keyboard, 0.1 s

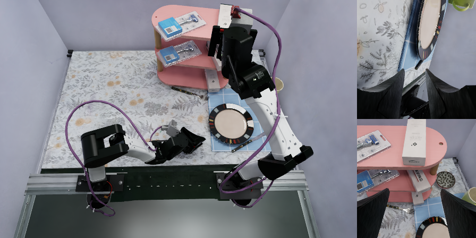R 177 525 559, 13 19 97, 99 0 -13, 77. L 119 911 359, 66 44 62, 35 -90 26, 31. Camera 970, 2 89 46, 100 -2 0

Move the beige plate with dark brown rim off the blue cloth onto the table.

L> d6 f5 w4 x1
